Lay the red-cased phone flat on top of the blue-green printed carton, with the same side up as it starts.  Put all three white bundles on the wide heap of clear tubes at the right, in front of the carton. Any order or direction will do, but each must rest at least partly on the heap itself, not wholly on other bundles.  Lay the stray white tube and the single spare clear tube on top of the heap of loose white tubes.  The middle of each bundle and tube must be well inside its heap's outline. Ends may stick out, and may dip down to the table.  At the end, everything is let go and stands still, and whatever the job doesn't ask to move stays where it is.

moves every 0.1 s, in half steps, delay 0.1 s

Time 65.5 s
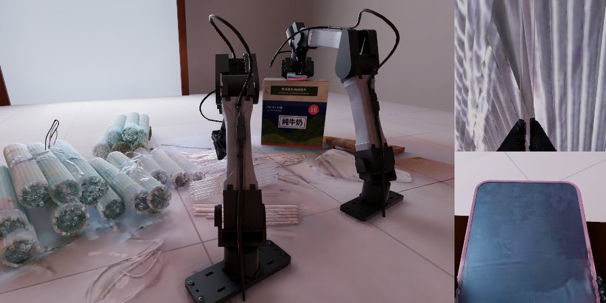C520 R576520546518558579598496481080 L493590486482592536547540421006

R497512505 L500492504
R497512505 L500492504
R498510503 L501494503
R498512503 L501494503
R497510505 L501494503
R498512503 L501494503
R497510505 L502494501
R498512503 L502494501
R498512503 L501494503
R498512503 L502494501
R498510503 L502494501
R500512504 L501494503
R498510503497498498515 L501494503500500500514
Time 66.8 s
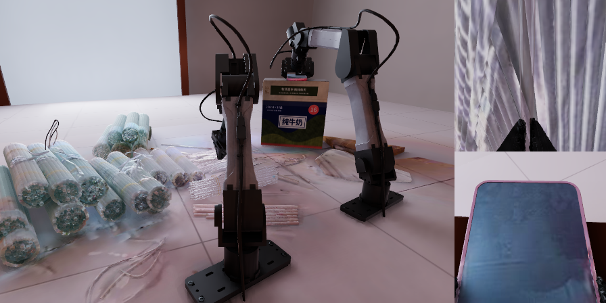C520 R576520546518558579598496481080 L492589486482591536547541422006

R498508503497500498515 L501492503500500500514
R498508503497500498513 L502490501500500500510
R499506502 L502490501
R498506499 L502490501
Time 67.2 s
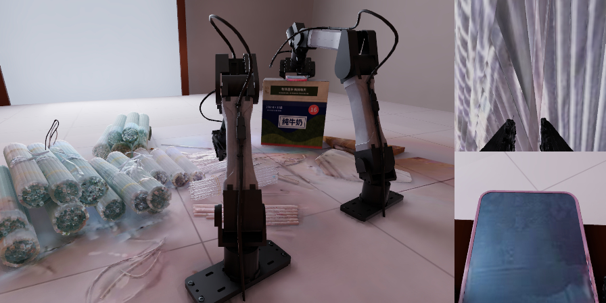C520 R576520547518558580598497481093 L492589486482591536547541422019

R499504497 L502488501
R498488487497498498500 L502470501
R497470475499498497500 L502454501
R495438455502498497500 L501422498
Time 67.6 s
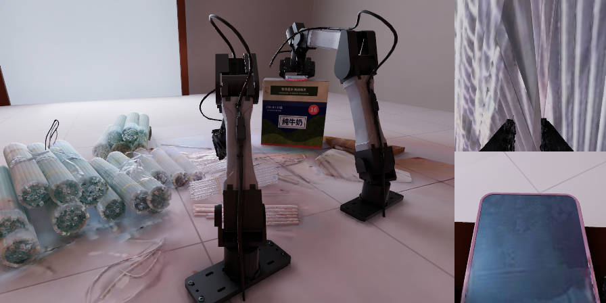C520 R576520547518557580598497481093 L492588487482591537547541422019

R492410437505500496500 L501398494
R490378419510500495500 L503384488
R485356405515500495500 L502378480
R491380415512500496500 L502414473494500499500
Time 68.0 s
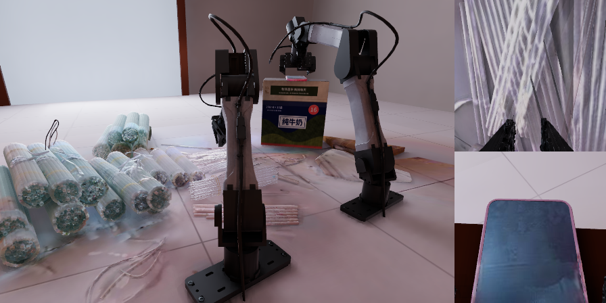C520 R575513544518556581598496481093 L492574490482590539547543423019

R485408414509496496500 L493426458492496498500
R475442410502492497500 L484432446490492497500
R462462409499488495500 L475412445496490495500
R449478406497482493500 L463404442504484493500
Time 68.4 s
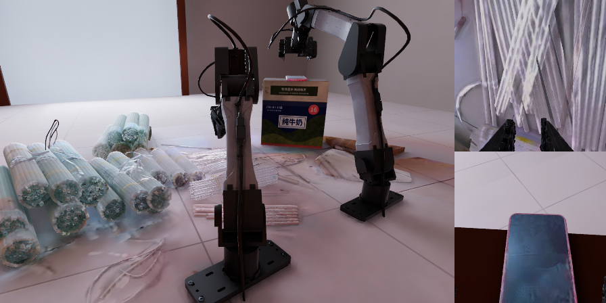C520 R571500535514551585599498484093 L491567487481592535549540423019

R447488407494480494500 L455412431507480492500
R446492411494480494500 L455426424507478492500
R444490415497478493500 L454448418503476490500
R445494413497476493500 L454464418502474489500
